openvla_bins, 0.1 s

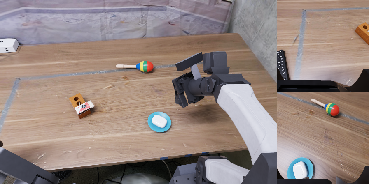R 167 24 711, -40 1 92, 83 -42 36, 57. L -456 167 592, -6 -15 99, 100 -3 5, 52. Camera 699, 1 -63 -78

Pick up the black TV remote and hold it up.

128 128 128 128 128 128 194 110 143 126 131 117 114 178
